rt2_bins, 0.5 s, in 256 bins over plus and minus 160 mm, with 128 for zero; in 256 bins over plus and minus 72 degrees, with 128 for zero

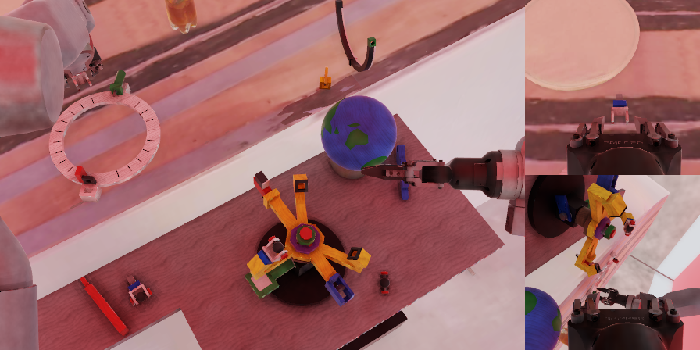R 520 -60 120, -8 99 -15, -52 9 85, 62. L 670 488 29, 33 28 -90, 65 -76 1, 47. Camera 99 29 882, 45 8 -89, 18 -98 0

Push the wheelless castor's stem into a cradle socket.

0 128 128 128 128 128 128 99 132 131 117 127 129 129 135
